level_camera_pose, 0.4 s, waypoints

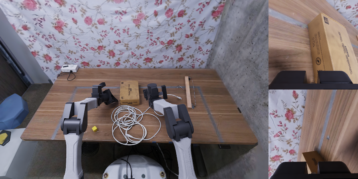R 58 750 722, -2 43 90, 20 89 -41, 0. L -144 812 676, 55 52 65, 75 -65 -11, 0. Camera 837, -1 71 70, 100 2 0
R515687430498543590520589459000 L464703419555552565575435489000

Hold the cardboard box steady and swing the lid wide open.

R509695431500545589521587456001 L466699420555550567575436486000
